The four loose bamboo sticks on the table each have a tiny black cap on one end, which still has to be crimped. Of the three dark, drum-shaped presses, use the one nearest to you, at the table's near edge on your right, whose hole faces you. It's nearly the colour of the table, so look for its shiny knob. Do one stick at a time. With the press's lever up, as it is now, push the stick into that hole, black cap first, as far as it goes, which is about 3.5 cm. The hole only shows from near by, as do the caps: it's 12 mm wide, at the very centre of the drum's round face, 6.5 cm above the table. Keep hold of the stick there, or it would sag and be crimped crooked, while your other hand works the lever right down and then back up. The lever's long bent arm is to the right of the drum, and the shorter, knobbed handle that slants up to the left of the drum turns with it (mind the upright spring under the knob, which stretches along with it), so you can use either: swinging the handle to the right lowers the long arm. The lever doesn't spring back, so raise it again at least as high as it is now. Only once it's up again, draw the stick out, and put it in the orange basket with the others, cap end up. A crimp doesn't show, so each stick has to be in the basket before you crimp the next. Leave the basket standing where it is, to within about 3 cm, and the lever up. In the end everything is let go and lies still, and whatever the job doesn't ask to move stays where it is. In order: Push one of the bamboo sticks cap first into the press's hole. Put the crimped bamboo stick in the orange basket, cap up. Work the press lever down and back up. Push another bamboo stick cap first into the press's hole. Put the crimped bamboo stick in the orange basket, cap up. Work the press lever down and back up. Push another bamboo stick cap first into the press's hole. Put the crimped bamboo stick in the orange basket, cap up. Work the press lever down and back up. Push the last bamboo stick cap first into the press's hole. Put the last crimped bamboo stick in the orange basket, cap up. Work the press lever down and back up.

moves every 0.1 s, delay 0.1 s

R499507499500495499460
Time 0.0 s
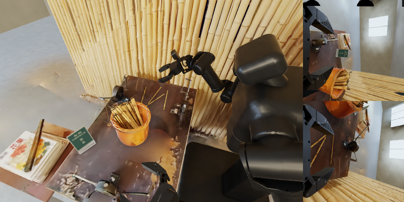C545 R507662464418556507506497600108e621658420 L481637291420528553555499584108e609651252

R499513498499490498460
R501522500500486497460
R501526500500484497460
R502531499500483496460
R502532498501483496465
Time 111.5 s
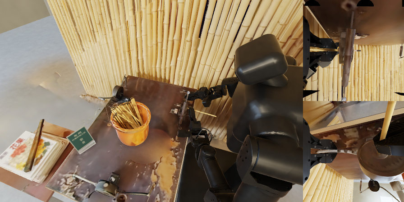C545 R566704457434564540443423530010e681615422 L567693419498500600500400500008e578664275

R500502498
R500502498
R500502498
R500502498
R500502498
R500502498
R500502498
R501496500503499498500
R502489502508499497500
R502482503512500495500
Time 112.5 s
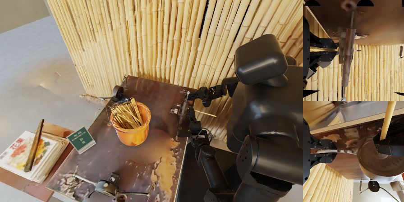C545 R566703457435564541442424527010e681615422 L567693419498500600500400500008e578664275

R502479502514500494500
R501479501514500495500
R501479500514500495500
R501479499514501495500
R500479498514501495500
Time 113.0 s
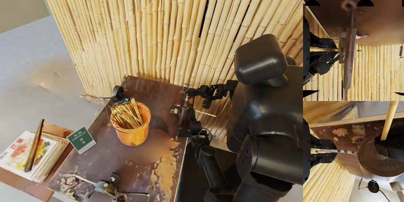C545 R567692459441557557434425506010e681617420 L567693419498500600500400500008e578664275

R500479497514501495500
R499480496514500495500 Le493500500
R499484496511500496500 Le493500500
R499487496509501496500
R500493498505501498520
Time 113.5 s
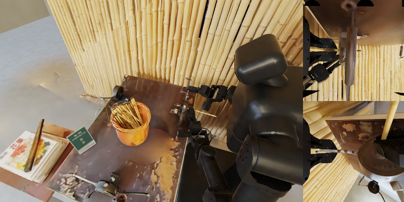C545 R567681457445547570428432489010e680622415 L567693419498500600500400500008e577664274

R500499499501500500520
R502498496500500500515 L509500497
R504495493500500500505 L518500493
R506495492 L529501490
R507495492 L536502488
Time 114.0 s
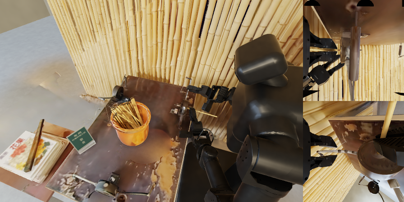C545 R568680456446545571427433488028e681622412 L570692417496500600501400500008e579664273

R506495492 L531499479501501501492
R505495492 L524496471502501504492
R504495493 L512495467502500506492
R504495494 L504491467503499507492
R503496494 L497488468502498509492
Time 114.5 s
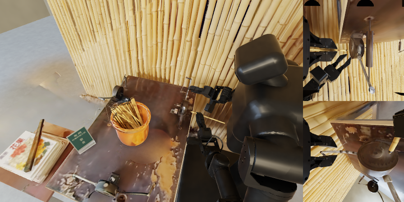C545 R570678452447546571427433488028e683619410 L578691405496497600509400497008e583661263

R503496495 L493487469501498509492
R503496495 L489484472500497509492
R502496496 L485483474500496509492e503487475
R502497496 L484481477500495509492e504487477
R502497497 L481482478499495509492
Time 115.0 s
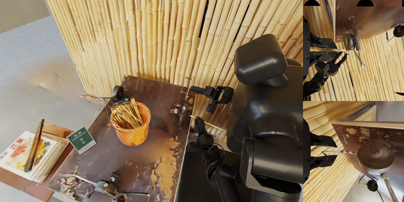C545 R572676450447546571427433488028e684617409 L571683390490495599527404498008e582656250

R502497497 L480481481498495509492
R501497497 L479480482498495509492
R500497498 L479478485498494509492
R500498499 L478479486497494509492
L478478488497494509492
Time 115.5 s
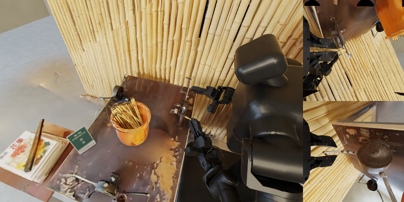C545 R573676449447546571427433488028e685616408 L559674381479497598544410506008e580650241

L477478488497494509492e500490488
L476477490497494508492e501491490
L475479491497493508492
L475478493497493508492
L476478493496493508492
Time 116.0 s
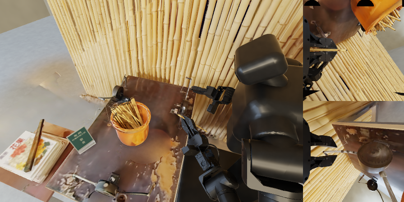C545 R573676449446546571427433488028e685616408 L545663375468499595556419518008e578645235

L475477494496493508492
L474476496496493508492
L474477497496493508492
L474477497496493508492
L474477498495492507492
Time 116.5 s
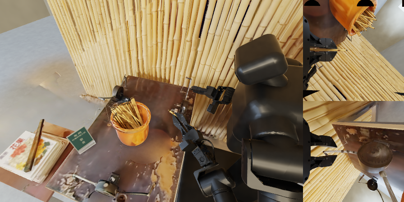C545 R573676449446546571427433488028e685616408 L531652372454501589564430533008e574644234

L474477499495492507492
L474476500496493507492e497505506
L473477501496492507492e497507508
L472477500496491507492
L474477502495492507492
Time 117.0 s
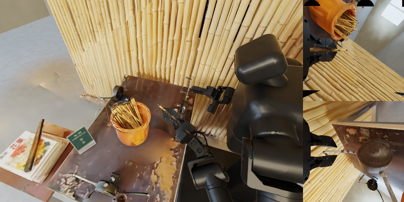C545 R573676449446546571427433488028e685616408 L516641371441502580565443550008e571645236

L473476503495492507492
L473475503495492507492
L472477503495492507492
L472477504495491507492e489513522
L472478505495491506492e489514526
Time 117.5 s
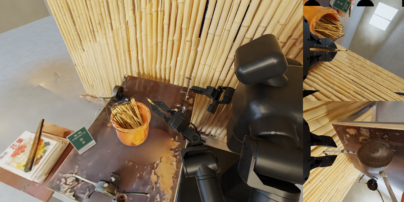C545 R573676449446546571427433488028e685616408 L501631371428503569562456566008e564649243

L472478505495491506492
L471479505495490506492
L471481506494490506492
L470483507494490505492
L469483506494489505492
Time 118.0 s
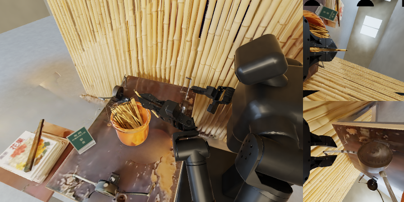C545 R573676449446546571427433488028e685616408 L485621373416502554551470580008e556655257

L468488507493488504492
L467491507493488503492e485504540
L470504507493487501492e492505538
L471514503494486499492
L483528503496491497492
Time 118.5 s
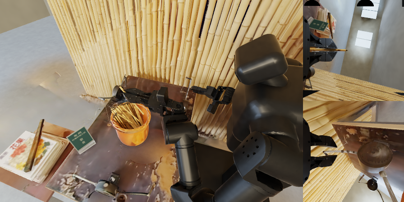C545 R573676449446546571427433488028e685616408 L468618373405502532531482593008e549657274

L492535501498494495492
L500540500498497494492
L503538500499499495492
L504535500500500497492
L505534500500500497492
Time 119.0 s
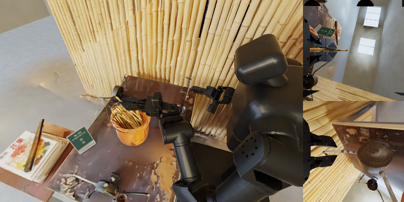C545 R573676449446546571427433488028e685616408 L463632372403509522521481596008e552659278

L506530501499500497492
L505526501
L505517503
L504515503499501498492
L504514503
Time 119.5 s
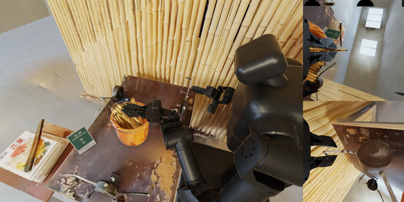C545 R573676449446546571427433488028e685616408 L464643370403511521519481596008e556660276

L504512503
L504511503
L504510503e497498495
L504511503e496498495
L504509504
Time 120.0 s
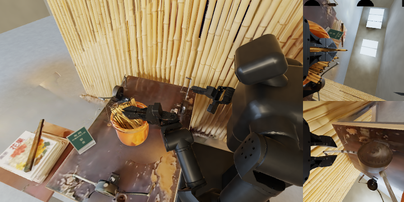C545 R573676449446546571427433488028e685616408 L464647370403512521519480596008e557660275

L504508504
L503507503
L503508503
L504509503
L504508503
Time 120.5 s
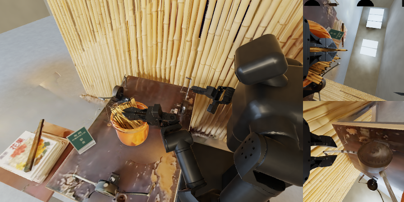C545 R573676449446546571427433488028e685616408 L464649370403512521519480596008e557660275

L504506504
L503504504
L504503504
L504503504
L504502504
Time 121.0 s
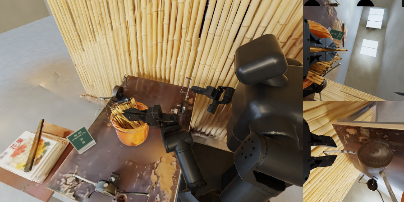C545 R573675449446546571427433488028e685616408 L464651370403512521519481596008e557660274

L502502502
L501501501
hold
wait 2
L500500500501500500514
L500500500501500500512
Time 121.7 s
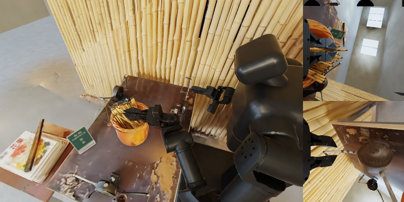C545 R573675449446546571427433488028e685616408 L465651371403512522519481596009e557660274

L500501500500500499510
hold
L506493498500500500507
L511488496500500500507
L514484497501500500505
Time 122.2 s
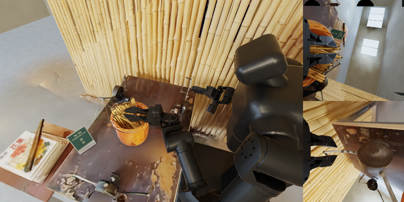C545 R573675449446546571427433488028e685616408 L466650371403513522519481596021e557660274

L514484498
L512484498
L510485498
L508487499
L507488499
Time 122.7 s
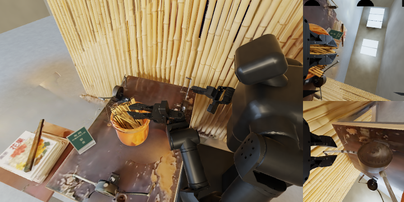C545 R573675449446546571427433488028e685616408 L472642369403513522519480596024e558660273

L506490499
L505490499
L504492499
L503493500
L502494500
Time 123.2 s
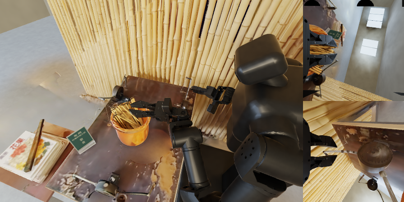C545 R573675449446546571427433488028e685616408 L475638369403513522519480596024e558660273

L502494500
L502496500
L501498500
hold
hold
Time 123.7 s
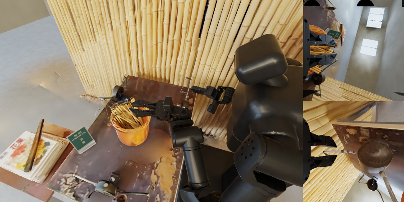C545 R573675449446546571427433488028e685616408 L475636369403513522519480596024e557660273

hold
hold
hold
hold
hold
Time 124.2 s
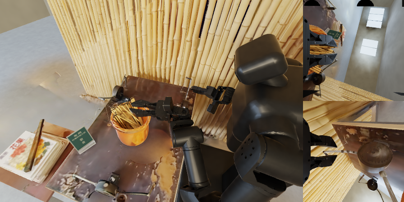C545 R573675449446546571427433488028e685616408 L476636369403513522519480596024e557660273

hold
hold
hold
hold
hold
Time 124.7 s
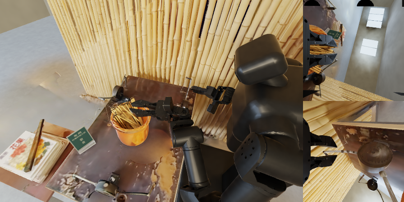C545 R573675449446546571427433488028e685616408 L476636369403513522519480596024e557660273

done
